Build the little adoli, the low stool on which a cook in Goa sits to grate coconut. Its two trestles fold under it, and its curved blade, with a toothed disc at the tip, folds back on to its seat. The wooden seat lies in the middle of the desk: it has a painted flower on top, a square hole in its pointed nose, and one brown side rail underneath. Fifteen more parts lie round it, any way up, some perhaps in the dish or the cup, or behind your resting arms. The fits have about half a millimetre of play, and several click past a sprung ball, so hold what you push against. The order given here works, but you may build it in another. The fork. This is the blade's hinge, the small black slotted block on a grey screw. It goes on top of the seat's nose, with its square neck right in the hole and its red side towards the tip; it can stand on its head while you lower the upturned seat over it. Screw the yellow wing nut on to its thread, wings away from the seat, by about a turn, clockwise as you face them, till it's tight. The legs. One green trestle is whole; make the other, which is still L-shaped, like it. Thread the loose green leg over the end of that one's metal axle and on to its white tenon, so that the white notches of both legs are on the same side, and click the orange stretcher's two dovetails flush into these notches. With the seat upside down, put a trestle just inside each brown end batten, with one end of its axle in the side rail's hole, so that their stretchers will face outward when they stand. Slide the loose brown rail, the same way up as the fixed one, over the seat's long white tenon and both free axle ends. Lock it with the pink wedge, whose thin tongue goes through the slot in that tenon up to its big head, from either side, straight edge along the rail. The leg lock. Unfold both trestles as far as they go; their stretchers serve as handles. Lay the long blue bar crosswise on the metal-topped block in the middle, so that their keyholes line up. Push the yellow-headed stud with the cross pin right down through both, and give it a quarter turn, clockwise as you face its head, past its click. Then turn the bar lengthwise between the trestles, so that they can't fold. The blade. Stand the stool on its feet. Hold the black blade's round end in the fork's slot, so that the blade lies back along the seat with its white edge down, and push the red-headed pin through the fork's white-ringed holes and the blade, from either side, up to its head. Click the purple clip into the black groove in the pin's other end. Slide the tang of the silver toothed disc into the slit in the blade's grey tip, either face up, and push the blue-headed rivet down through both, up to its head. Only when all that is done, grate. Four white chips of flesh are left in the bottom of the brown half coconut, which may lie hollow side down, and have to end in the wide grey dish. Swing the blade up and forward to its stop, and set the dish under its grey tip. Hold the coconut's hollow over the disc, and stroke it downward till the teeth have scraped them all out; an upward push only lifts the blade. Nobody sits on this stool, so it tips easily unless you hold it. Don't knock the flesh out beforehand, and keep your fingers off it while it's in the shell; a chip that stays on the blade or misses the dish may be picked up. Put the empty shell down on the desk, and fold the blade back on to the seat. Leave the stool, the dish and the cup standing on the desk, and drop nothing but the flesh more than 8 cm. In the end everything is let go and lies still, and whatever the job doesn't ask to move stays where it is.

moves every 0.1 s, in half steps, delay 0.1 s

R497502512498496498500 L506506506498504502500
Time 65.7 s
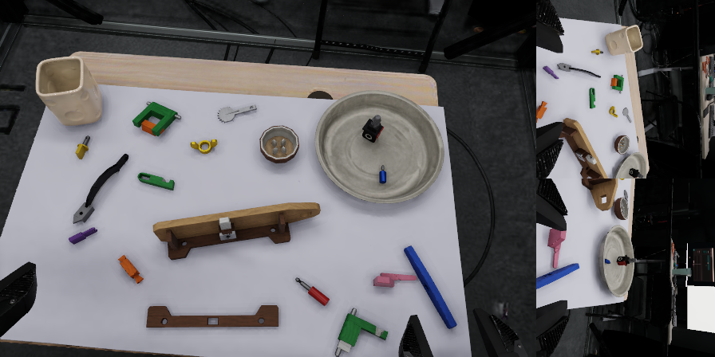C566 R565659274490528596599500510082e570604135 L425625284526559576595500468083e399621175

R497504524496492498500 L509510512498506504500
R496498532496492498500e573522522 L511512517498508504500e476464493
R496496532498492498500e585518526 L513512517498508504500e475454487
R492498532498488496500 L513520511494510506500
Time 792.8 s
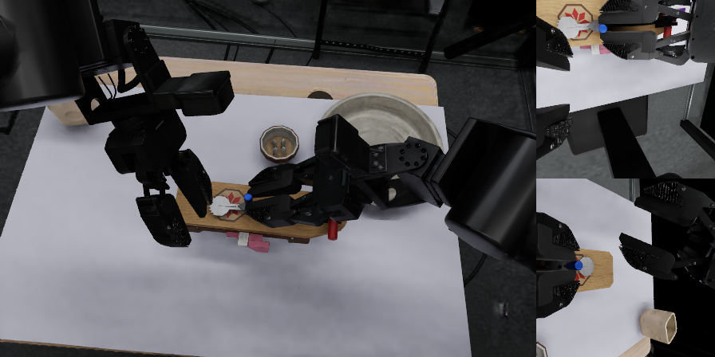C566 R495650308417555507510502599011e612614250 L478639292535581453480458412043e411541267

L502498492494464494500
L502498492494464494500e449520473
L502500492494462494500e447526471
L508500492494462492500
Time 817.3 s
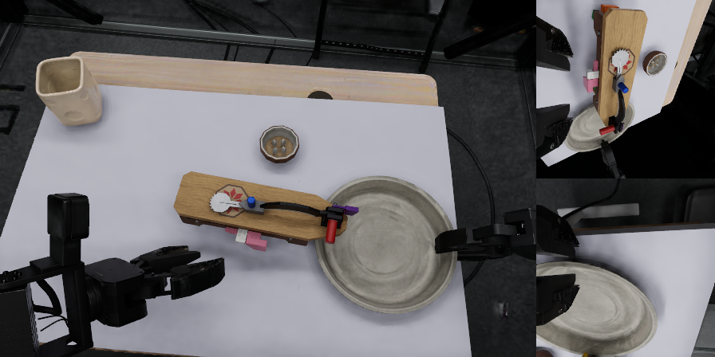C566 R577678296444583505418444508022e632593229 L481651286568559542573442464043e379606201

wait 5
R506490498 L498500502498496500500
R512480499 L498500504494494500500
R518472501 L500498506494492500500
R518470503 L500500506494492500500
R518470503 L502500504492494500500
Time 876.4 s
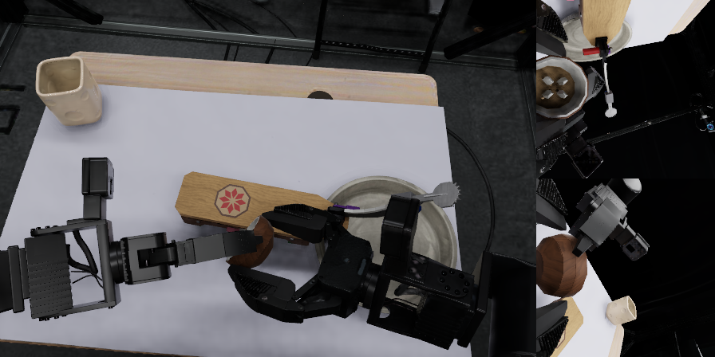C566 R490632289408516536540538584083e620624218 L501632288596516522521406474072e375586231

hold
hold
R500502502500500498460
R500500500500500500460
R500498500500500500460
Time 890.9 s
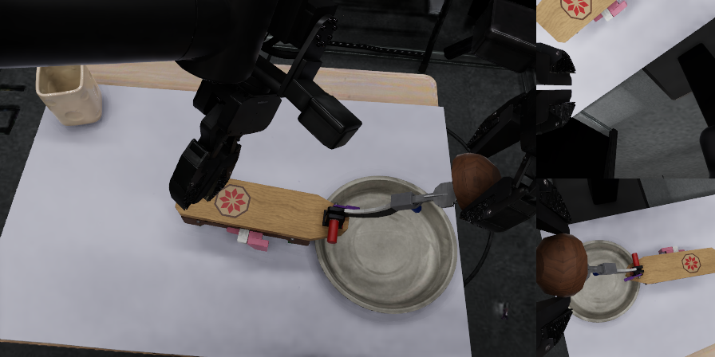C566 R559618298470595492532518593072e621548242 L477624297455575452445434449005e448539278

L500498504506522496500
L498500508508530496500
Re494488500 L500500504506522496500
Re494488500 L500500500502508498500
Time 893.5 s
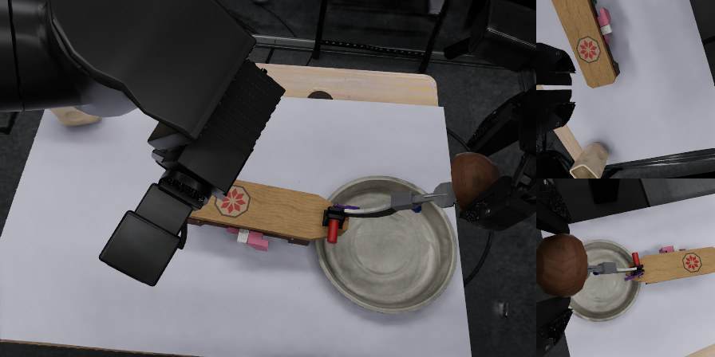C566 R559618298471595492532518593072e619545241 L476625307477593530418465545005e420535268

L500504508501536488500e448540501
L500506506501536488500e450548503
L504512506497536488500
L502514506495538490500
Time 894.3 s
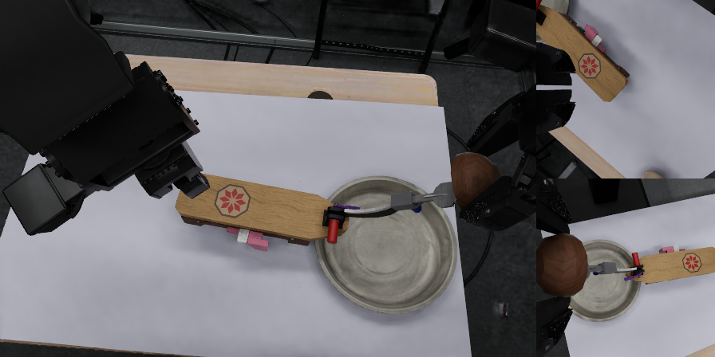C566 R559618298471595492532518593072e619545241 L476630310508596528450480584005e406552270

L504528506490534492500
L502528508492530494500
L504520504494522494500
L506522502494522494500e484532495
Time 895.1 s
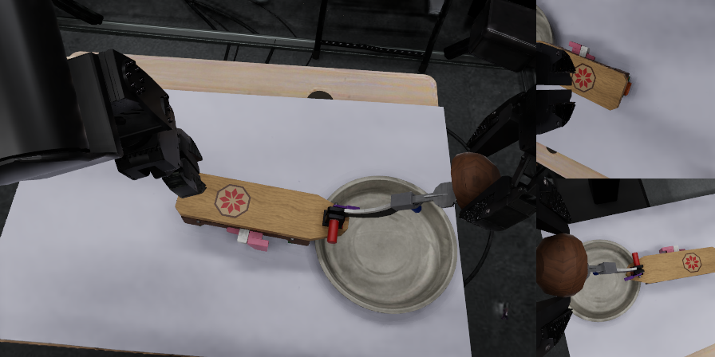C566 R559618298471595492532518593072e619545241 L476640312524596512485492599005e399568269

L498534504494524496500e483488481
L494522502496514498500e489488487
L492520502496514500500
L498524504496518498500
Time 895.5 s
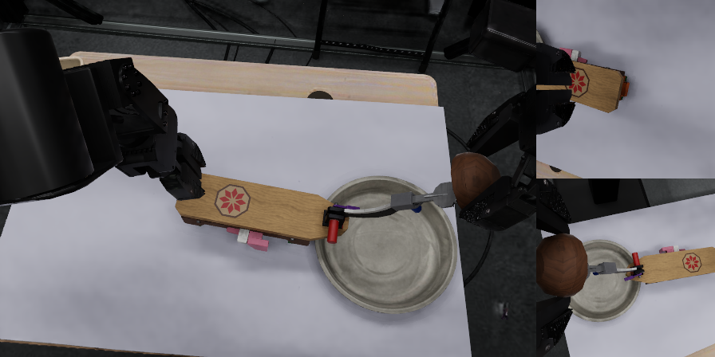C566 R559618298471595492532518593072e619545241 L476644313527596506498495600005e397567267

L496530504494518498500
L496526502494516498500
L496518500496508498500
Re496490500 L498518498498506498500
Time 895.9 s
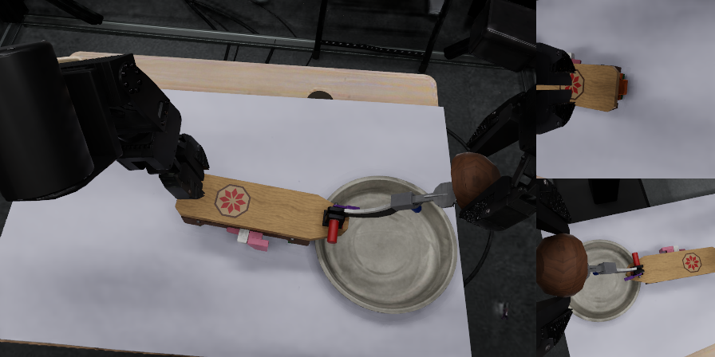C566 R559618298471595492532518593072e619545241 L476648314529596500509497600005e396568266

Re496490498 L500518500498508498500
L498520500496508500500
L496518500496506500500
L500518498496506500500
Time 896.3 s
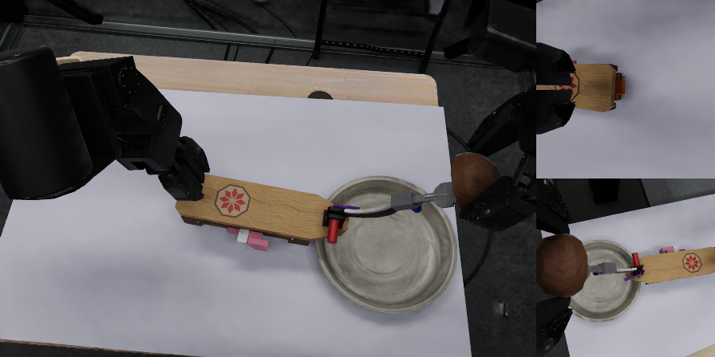C566 R559618298471595492532518593072e619544241 L475651314530595497515499599005e395569266

L500516498498506498500
L500516498498506498500
L498510498
L498510498
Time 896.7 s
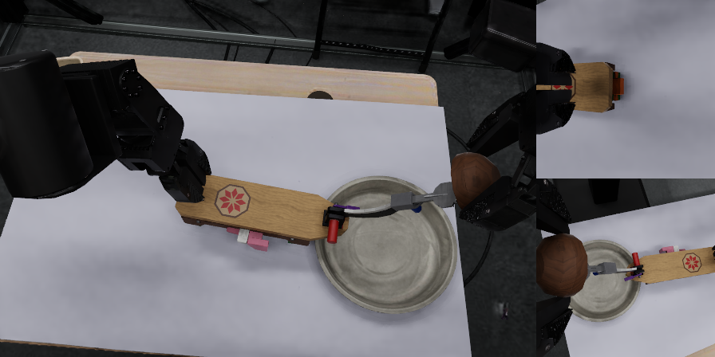C566 R559618298471595492532518593072e619544241 L475653314531595495518499598005e395570266

L500510498
L500512498
L500512500
L500512500
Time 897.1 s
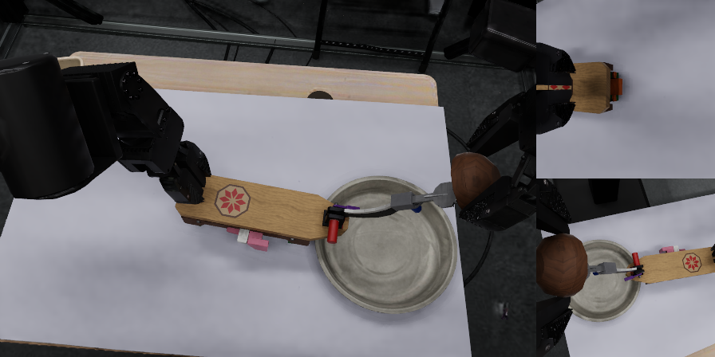C566 R559618298471595492532518593072e619544241 L475654314531595495518500598005e395571266

L502512498
L502512498
L502512498
L500512498
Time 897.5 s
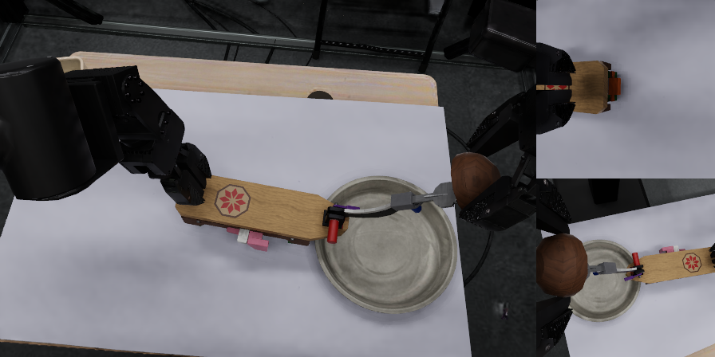C566 R559618298471595492532518593072e619544241 L475656314531595495518500598005e395572266

L502510498498502500500
L502510498
L500508498
L500506496
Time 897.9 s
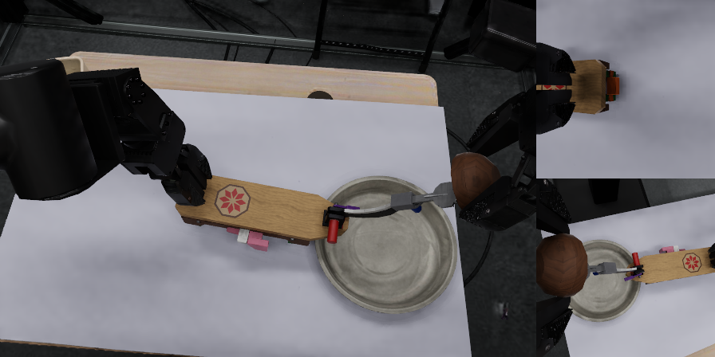C566 R559618298471595492532518593072e619544241 L475657314531595494519500598005e395572267

L502504498
L502504498
L502504498
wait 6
L500504500
L498506500
L498508498
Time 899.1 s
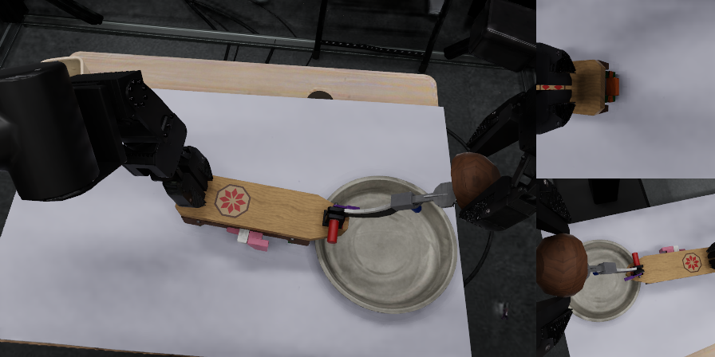C566 R559618298471595492532518593072e619544241 L476659314531595494519501598005e396573267

L498508500
L498508500
L498508500
L498506500
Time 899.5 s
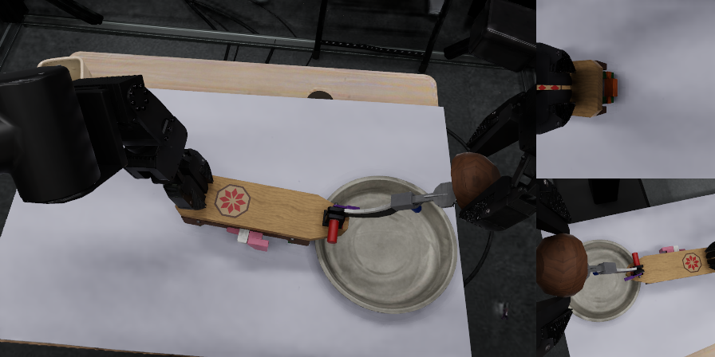C566 R559618298471595492532518593072e619544241 L475660314531595494519500598005e396573267

L498506500500500502500
L498506502
L498508502
L498510500
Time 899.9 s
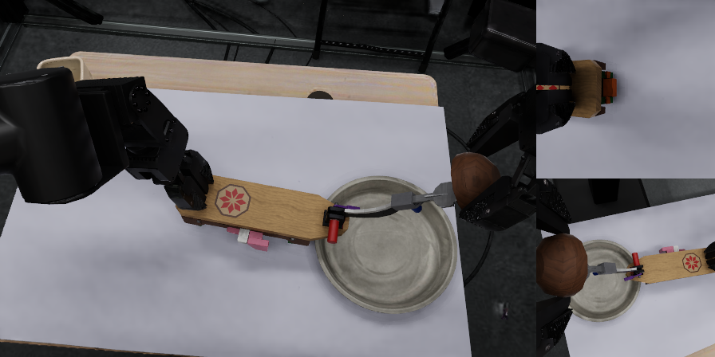C566 R559618298471595492532518593072e619544241 L476661314531595494519500598005e396573267

L498510500
L498510500
L496510498
L496510498
L496510498
L496508498
L496508498
L496510498
R496504502 L496510498
R492508504 L496508498
R488510503 L496508498
R490508501 L496510498
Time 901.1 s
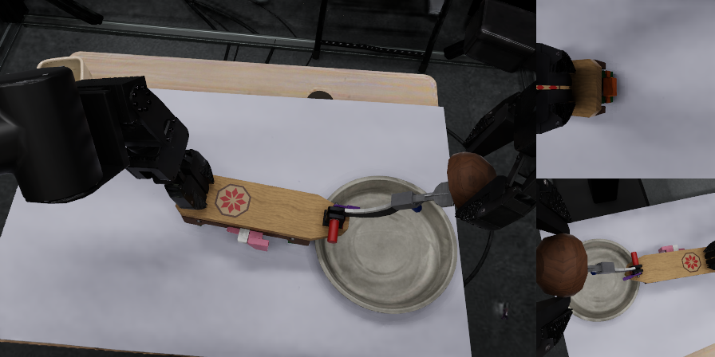C566 R558619299471595492532517593072e618544241 L476661314531595494519500598005e396573267

R496504500 L496510498
L496508498
L496508498
L496510498
L496510498
L496508498
L496508498
L496510498
R496504502 L496510498
R492508502 L496508498
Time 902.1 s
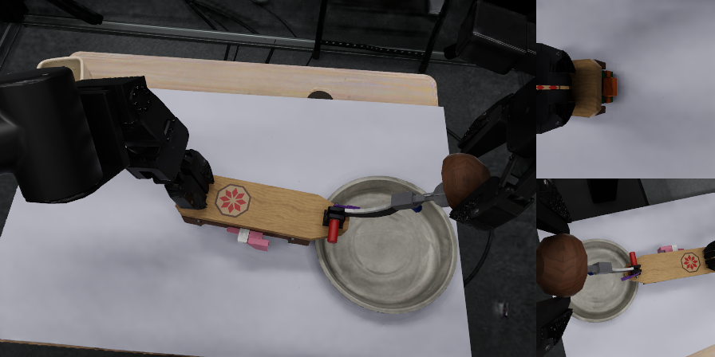C566 R557620299471595492532518593072e618544242 L476661314531595494519500598005e396573267

R490508501 L496508498
R490508501 L496510498
R490510501 L496510498
R492508502500500498490 L496508498
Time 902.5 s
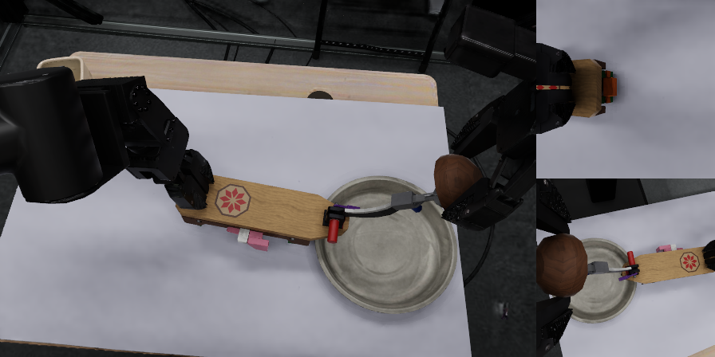C566 R555621299471595492532518593072e617544244 L476661314531595494519500598005e396573267

R494504502 L496508498
L496510498
L496510498
L496508498
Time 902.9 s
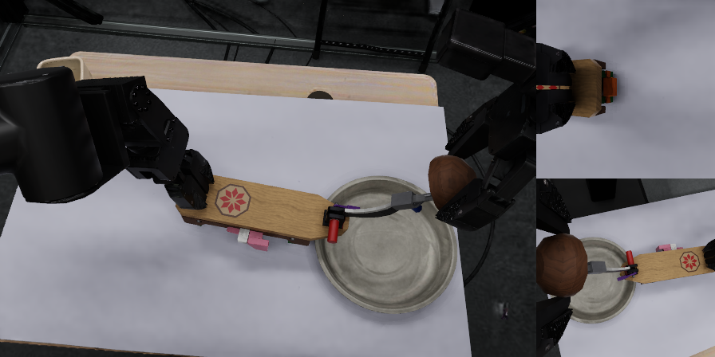C566 R554622299471595492532517593072e616544245 L476661314531595494519500598005e396573267

L496508498
L496510498
L496510498
L496508498
R504504498 L496508498
R510508499 L496510498
R510510499 L496510498
R508512496 L496508498
R510512497 L496508498
R510512497 L496510498
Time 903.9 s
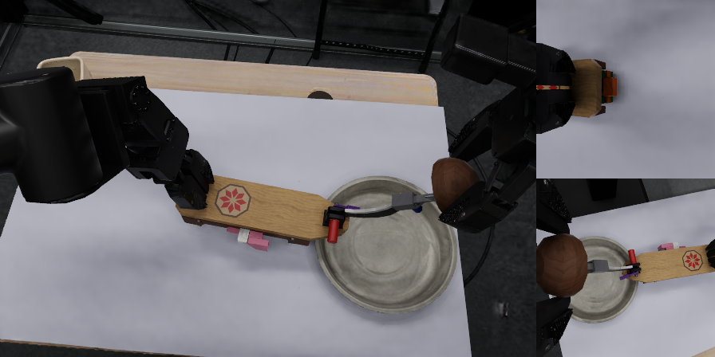C566 R556624299471596493532517593072e617545244 L476661314531595494519500598005e396573267

R510512497 L496510498
R510512499 L496508498
R510512497 L496508498
R508510496 L496508498
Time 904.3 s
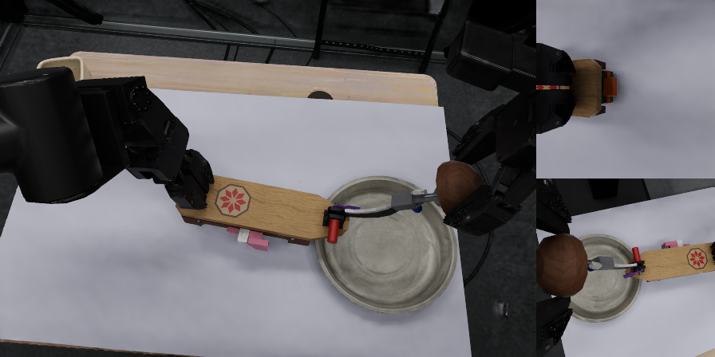C566 R558626299471596493533517593072e619546243 L476661314531595494519500598005e396573267

R510510497 L496508498
R508510496 L496510498
R508512496 L496510498
R510512497 L496508498
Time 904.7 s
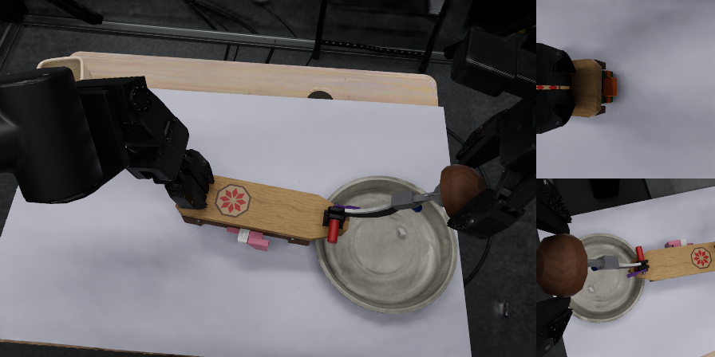C566 R559627299471596492533517593072e620547242 L476661314531595494519500598005e396573267

R510512497 L496508498
R504506498 L496508498
L496508498
L496510498
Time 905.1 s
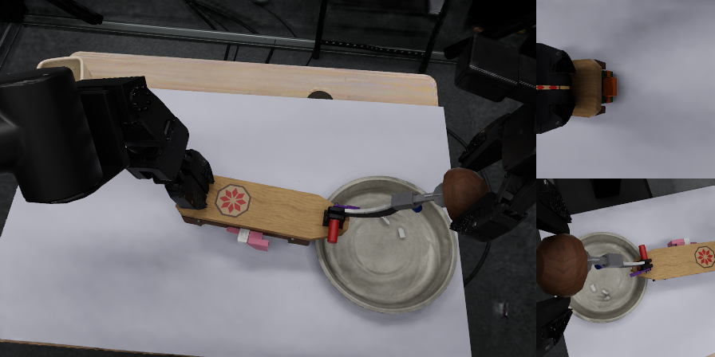C566 R561629298471596492533517593072e621548242 L476661314531595494519500598005e396573267

L496510498
L496508498
L496508498
L496508498
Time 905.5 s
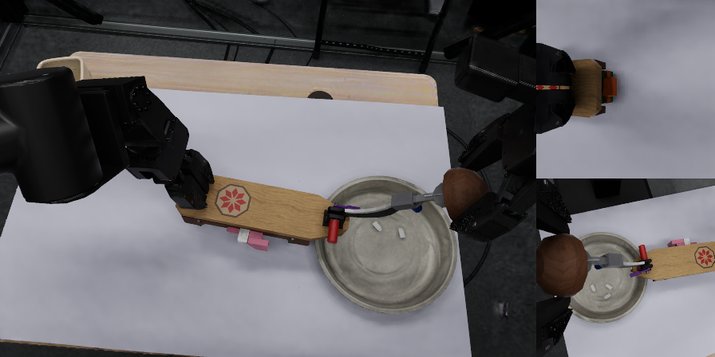C566 R561629298471596492532517593072e621548242 L476661314531595494519500598005e396573267

L496508498
R510488499 L496508498
R518476497 L496510498
R522470497 L496510498
R522470497 L496508498
R522470497 L496508498
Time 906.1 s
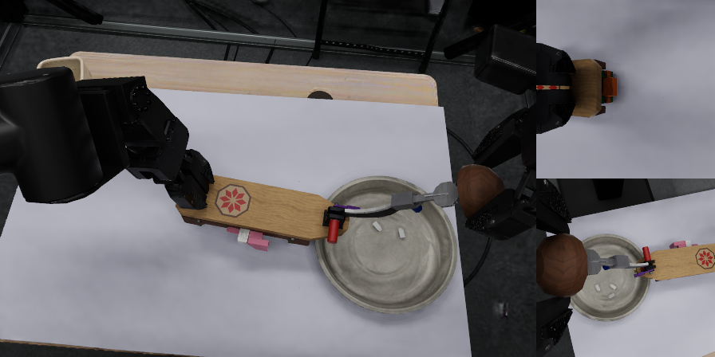C566 R564625298471595492532518593072e622547239 L476661314531595494519500598005e396573267

R522468497 L496508498
R514480499 L496508498
R504492500 L496508498
L496510498
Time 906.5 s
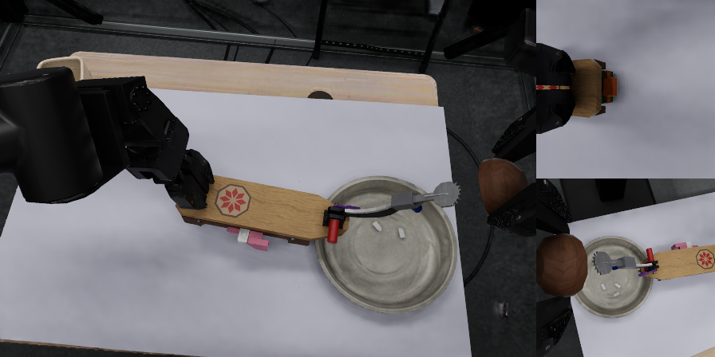C566 R567620297471596492532517593072e624547236 L476661314531595494519500598005e396573267

L496510498
L496508498
L496508498
L496508498
L496508498
R500500498495494514490 L496508498
R500498498491488526490 L496510498
R504500500489486529490 L496508498
R502500500489486529490 L496508498
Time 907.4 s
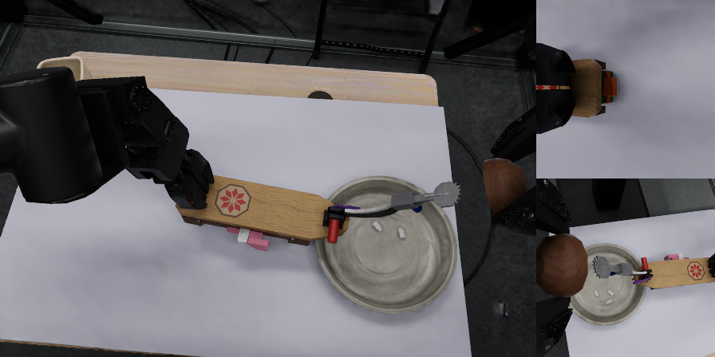C566 R567619297461591486524525594072e626550234 L476661314531595494519500598005e396573267

R502500502491488530490 L496508498
R504502502491488530490 L496508498
R504500500491486530490 L496508498
R504500500489486529490 L496510498
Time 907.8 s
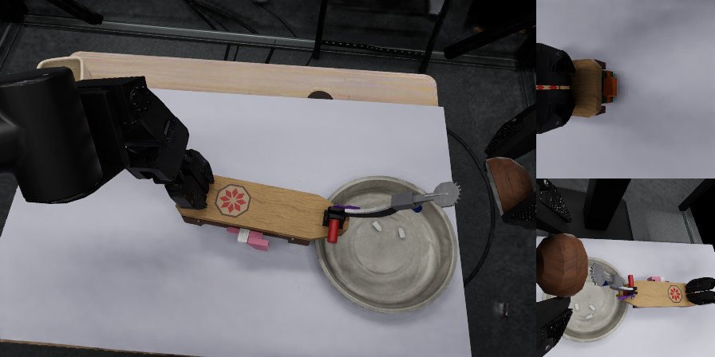C566 R567618296444579475506535594072e628556235 L476661314531595494519500598005e396573267

R502500502489486529490 L496510498
R504502502489486529490 L496508498
R504502502493494518490 L496508498
R504506504 L496508498
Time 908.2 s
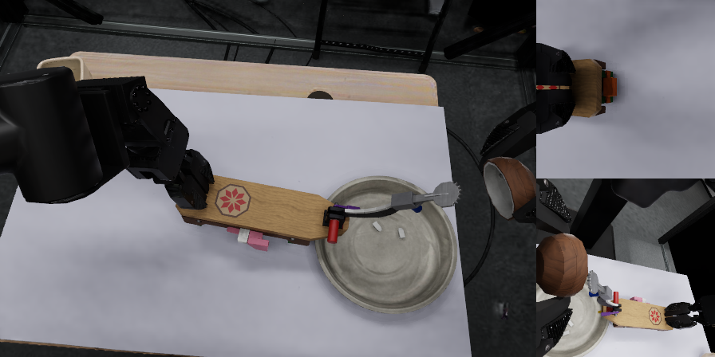C566 R567618296433564463489541590072e628560238 L476661314531595494519500598005e396573267

L496508498
L496508498
L496508498
L496508498
L496508498
L496508498
R492500500505506486490 L496508498
R486500499509512472490 L496508498
R482494495514514467490 L496508498
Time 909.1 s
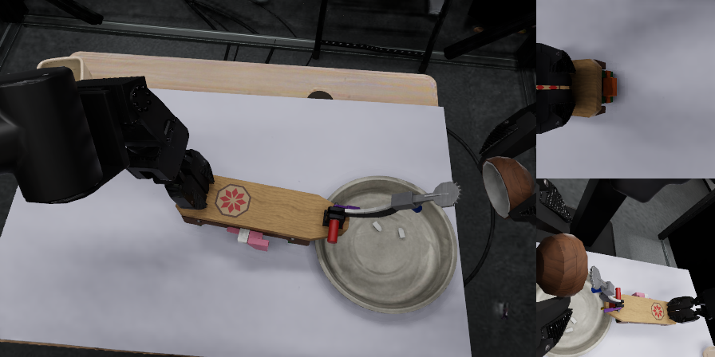C566 R566619297435568467496541591072e628560237 L476661314531595494519500598004e396573267

R484494495514514467490 L496510498
R484494495512514467490 L496508498
R484496495512514467490 L496508498
R482496495512512467490 L496508498
